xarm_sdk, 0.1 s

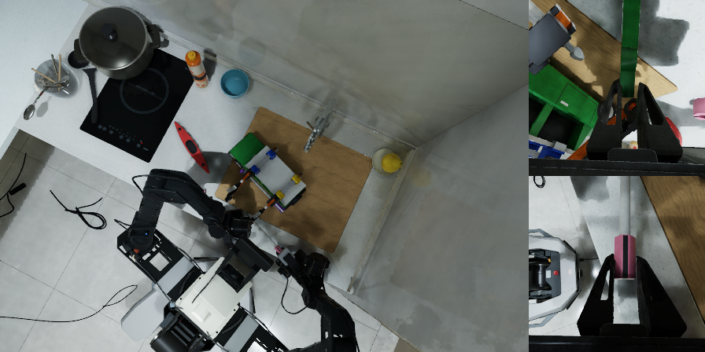R 242 -79 70, 8 73 -68, 99 -12 -1, 18. L 239 143 74, 39 8 -92, -72 65 -25, 12. Camera 237 8 1458, 12 10 -99, 65 -76 1
right.set_servo_cartesian([241.8, -78.9, 69.9, -178.8, -47.5, 82.3])
right.set_gripper_position(162)
left.set_servo_cartesian([238.7, 143.3, 73.5, -165.1, 18.0, -127.3])
left.set_gripper_position(105)

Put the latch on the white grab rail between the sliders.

right.set_servo_cartesian([241.8, -79.2, 69.8, -178.7, -47.5, 82.4])
right.set_gripper_position(0)
left.set_servo_cartesian([243.5, 146.8, 76.5, -165.4, 19.6, -135.4])
left.set_gripper_position(0)
